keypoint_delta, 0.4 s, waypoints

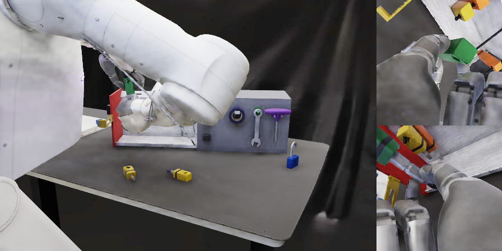R -153 274 1003, -13 8 99, 97 -18 15, 10, tips -39 -91 192, -37 -105 191, -23 -77 97, -3 -80 91, 15 -86 82. L -175 195 1030, -1 85 53, 100 -3 7, 23, tips -41 83 196, -41 114 196, -20 77 100, 0 78 93, 19 82 85. Camera 397, 0 29 96, 100 0 0

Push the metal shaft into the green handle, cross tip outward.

R499494502508497501489501499t500500500i500500500m500500500l500500500 L500500500477501498523499502t500500500i500500500
